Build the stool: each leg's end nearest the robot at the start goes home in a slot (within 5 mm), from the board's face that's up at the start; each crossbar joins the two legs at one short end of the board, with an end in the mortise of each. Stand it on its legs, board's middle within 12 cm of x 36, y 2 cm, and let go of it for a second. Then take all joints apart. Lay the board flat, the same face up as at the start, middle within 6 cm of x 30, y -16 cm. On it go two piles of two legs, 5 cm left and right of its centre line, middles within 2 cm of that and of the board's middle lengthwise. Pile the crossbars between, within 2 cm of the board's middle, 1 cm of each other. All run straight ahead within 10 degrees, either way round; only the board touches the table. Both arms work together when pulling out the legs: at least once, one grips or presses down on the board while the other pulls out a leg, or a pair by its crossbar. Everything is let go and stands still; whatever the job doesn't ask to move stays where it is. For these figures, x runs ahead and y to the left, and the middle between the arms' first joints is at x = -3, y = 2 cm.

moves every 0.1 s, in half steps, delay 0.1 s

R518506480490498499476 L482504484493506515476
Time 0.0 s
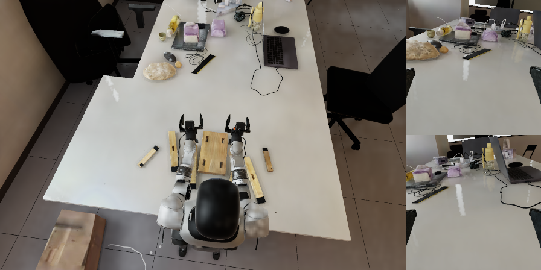C559 R547719410514492599599509487078e545727317 L491722414502491600599488497078e481730321

R534510460482496500476 L464506467487512528476
R545510445476494498486 L457506456482516538486
R542506443476494498500 L459502454482518540500
R542508443474494499500 L459506452480518540500
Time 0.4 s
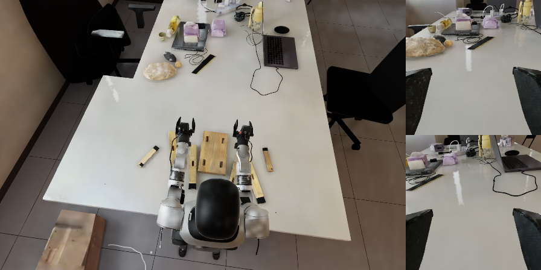C559 R555721402512504599599506487055e549731312 L484724408511501599599507489054e473733317

R542514443472494501500 L455510452480516540500
R546516441472494501500 L453510453480516538500
R546520441472494503500 L453514453480516538500
R548520439472494503500 L447512451480514538500
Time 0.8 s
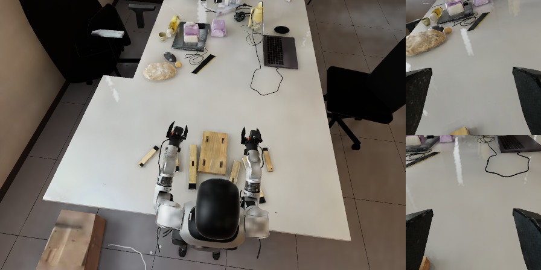C559 R561723394509517598599503490055e554733309 L477725401518515597594527478054e462732313

R550522439472496501500 L447512451480514536500
R550522439470496501500 L445512451478514536500
R550524439470496501500 L441510452480512536500
R552526436470496503500 L439508452482512536500
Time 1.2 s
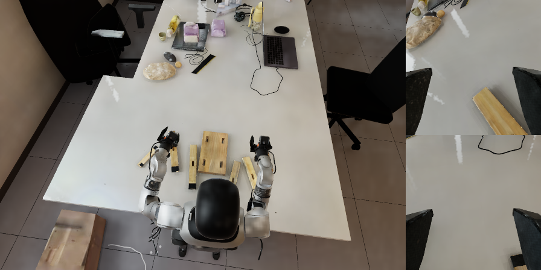C559 R571725383506534594600501493055e563732306 L468727391523534591580547463054e449727307

R552524436472496503500 L439508454482512536500
R552524436470496503500 L437504454482512538500
R552522436470496503500 L437502454484512538500
R546522441472498503500 L439502458485510534500
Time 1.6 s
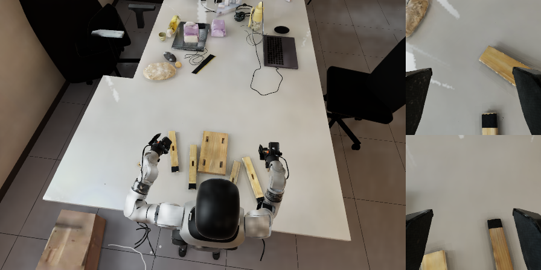C559 R578727374504546589600500496055e571729303 L461730383522548585565557450054e440720302

R539522448476498504500 L446496465489508529500
R528518457481496506500 L453492475491506525500
R519512474486500505500 L464490486496502517500
R522510478488502505500 L465490490497500512500
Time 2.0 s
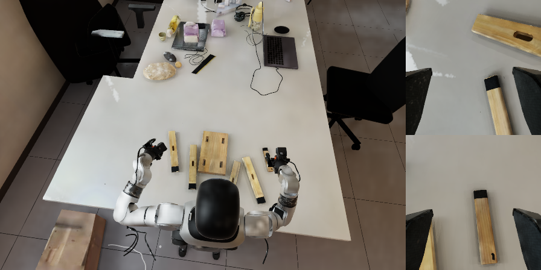C559 R584730366501557582600499499055e580724297 L455732377520559578550562440054e435714297

R522510478490502505500 L463492490497498512500
R526508475490502503500 L461490488497498514500
R524504479494502501500 L463490492499498514500
R522502482494502501500 L465490492499498512500
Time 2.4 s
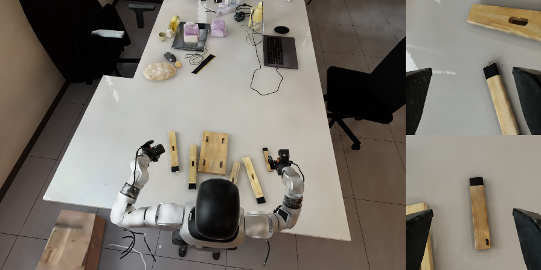C559 R586731363500561579600500500055e584721295 L452732374519563575544563436054e434711296

R524502481494504501500e521478472 L467488493501498512500
R522502482494504503500e523474471 L465490494499496512500
R521500486494504503500 L467490495499496512500
R511500493 L472488499501496508500
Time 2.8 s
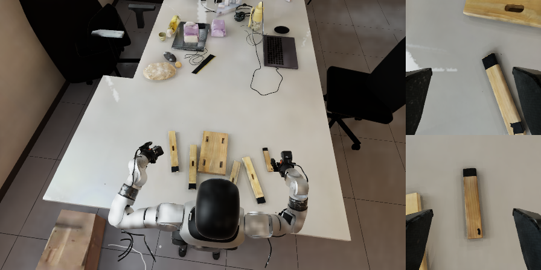C559 R588732360500564577600499500055e586718291 L450732373517566573539564434054e433710294

R514498495 L476488500502494504500
R512498495 L476488502502494504500
R512498495 L478490502502494504500
R514498495 L478490502502494504500
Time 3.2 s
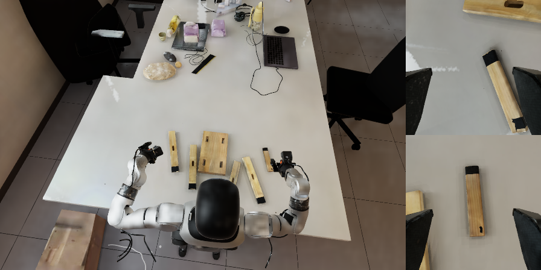C559 R588732360499565576600500501055e587717291 L450732372517566573538564433054e433709294

R512498495 L478490502502492504500
R512498497 L482490502502494502500
R508498497 L488494501
R504500498 L494496501
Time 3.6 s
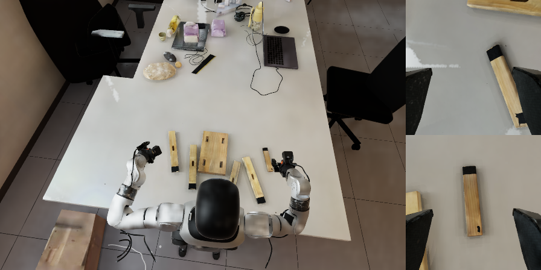C559 R590732359500565576600500499055e587717290 L447731372514566574539565435054e433708293

hold
hold
hold
hold
L520506496499510512524
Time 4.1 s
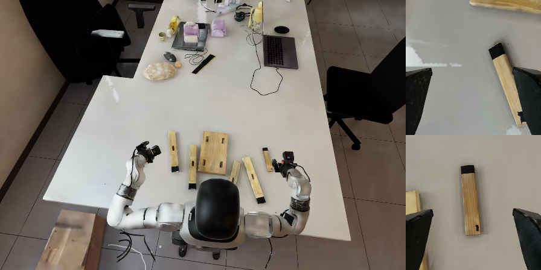C559 R590732359501565576600500499055e587717290 L447731373514565574539565435054e433708293

L537510490496520524524
L553514487496528535514
L557516486496530535500
L557518486496532535500
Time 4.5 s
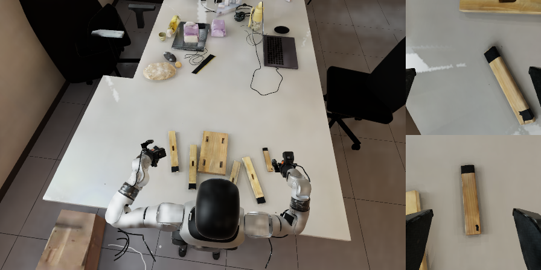C559 R590732359501565576600500499055e587717290 L453732371513569572521569431076e432705295

L555520484493532533500
L554522482491532533500
L554524480491530533500
L552528479491530533500
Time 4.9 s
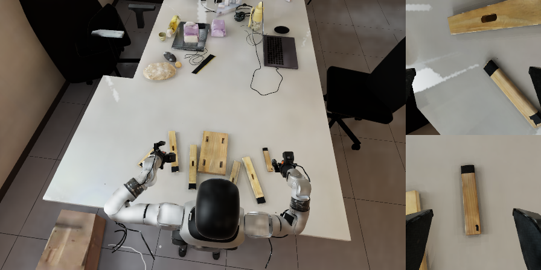C559 R590732359501565576600500499055e587717290 L463733369512572568493569428077e432701300

L552528479491532533500
L550530477489532533500
L552528479489534531500
L552528479489534531500
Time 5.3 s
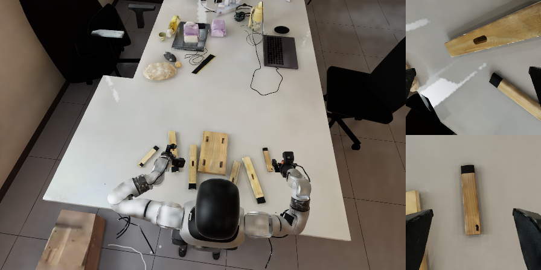C559 R590732359501565576600500499055e587717290 L473736366510577563463562430077e435701308

L554526480489534531500
L556526478489536531500
L552524481491536531500
L550524481491538531500
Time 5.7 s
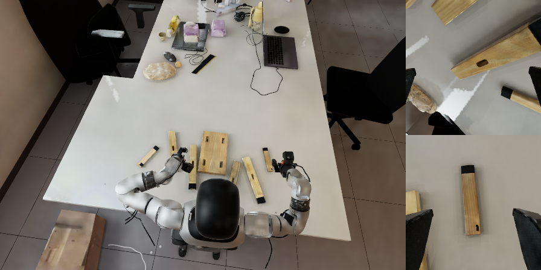C559 R590732359501565576600500499055e587717290 L482738364509581558442551436077e438703315

L550522483491538529500
L552520483491538529500
L553518485493538529500
L554520482493538527500
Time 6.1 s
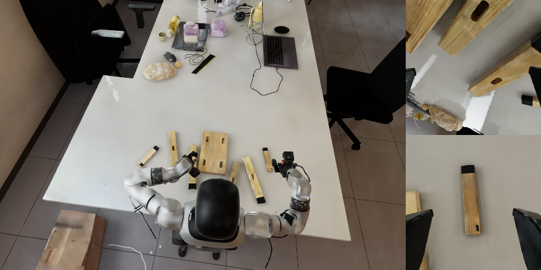C559 R590732359501565576600500499055e587717290 L492741361507586551420536452077e445704323

L552520483493540527500e545478546
L551518485491540527500e547468545
L550524479489540527500
L554530474485540526500
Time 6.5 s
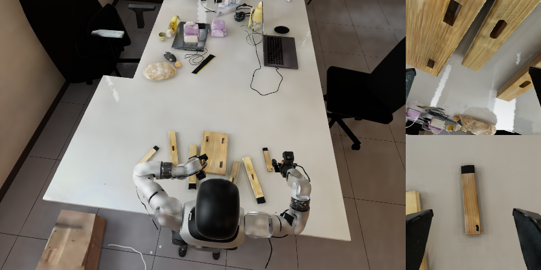C559 R590732359501565576600500499055e587717290 L500743360506587549408524469077e452702330

L550522481489540525500
L547516485490538523500e553466531
L541514486492532519500e549462525
L533518485492526517500
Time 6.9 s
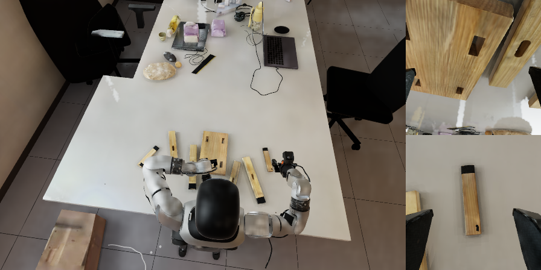C559 R590732359501565576600500499055e587717290 L509745357505590543401510490077e460700335

L521518486491516511500
L517508492495514509500
L517504494497514506500e523472508
L521502494497518506500e529468509
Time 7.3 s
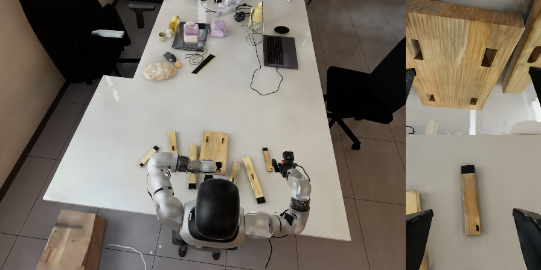C559 R590732359501565576600500499055e587717290 L513747355504592539400504500077e465696337

L517508492497516508500
L517510490495514509500
L519506492497514508500
L514502497499510506500
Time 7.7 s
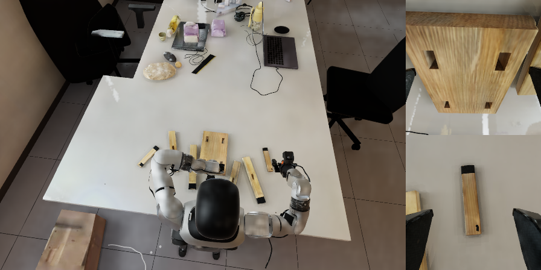C559 R590732359501565576600500499055e587717290 L516748354504593536400501509077e469693338

L510500499500506504500e516482502
L506498499e512482503
L504500498
L504502498
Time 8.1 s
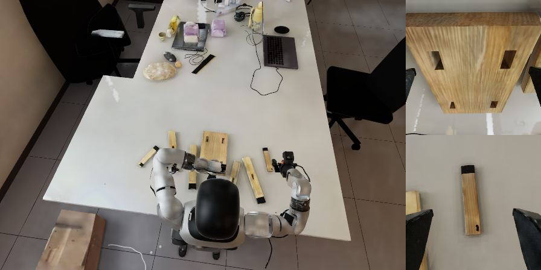C559 R590732359501565576600500499055e587717290 L517748354503593536401499511077e470691339

L504500500
hold
hold
hold
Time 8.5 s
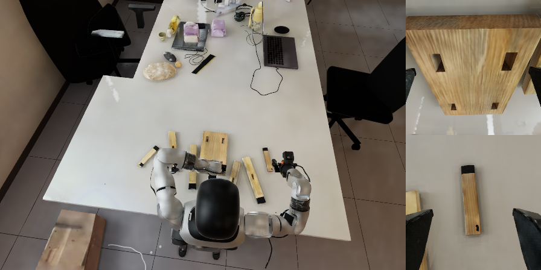C559 R590732359501565576600500499055e587717290 L517748354503593536401499512077e471691339

hold
hold
L501510514
L503522530
L501520528
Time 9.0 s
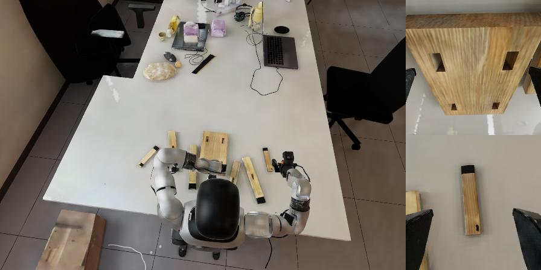C559 R590732359501565576600500499055e587717290 L518749355503593536401499512077e471691339

L499522526
L501520526
L501520528
L498514520
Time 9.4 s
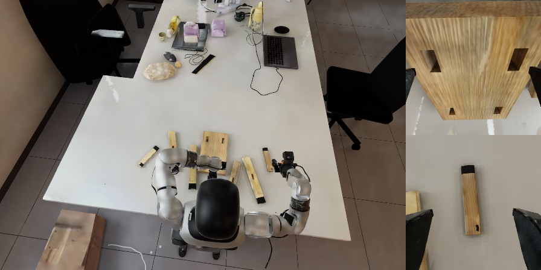C559 R590732359501565576600500499055e587717290 L518753359503593535401499512077e473692339

L498512516
L499512514
L499514514
L499512514
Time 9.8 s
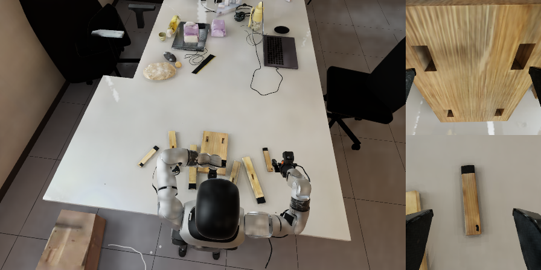C559 R590732359501565576600500499055e587717290 L518755362503593535401499512077e474693339

L498512516
L500512516
L497510510
L497506506
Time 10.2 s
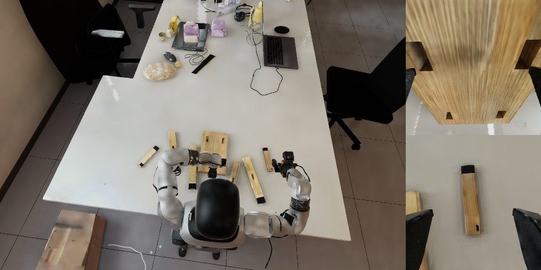C559 R590732359501565576600500499055e587717290 L519756364503593535401499512077e475694339

L496504502
L496502502
hold
hold
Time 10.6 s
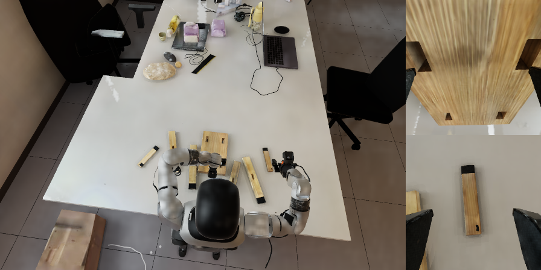C559 R590732359501565576600500499055e587717290 L518757365503593535401499512077e475694339

hold
L498506502
L498510500
L500512500
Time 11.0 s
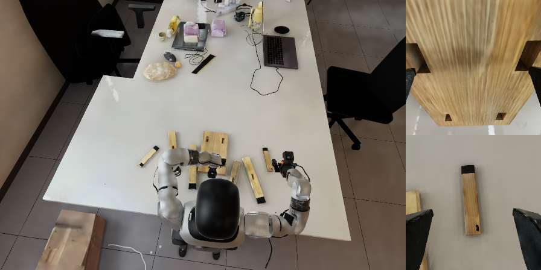C559 R590732359501565576600500499055e587717290 L518758365503593535401499512077e475695339

L502514500
L502514502
L502514502
L502512500
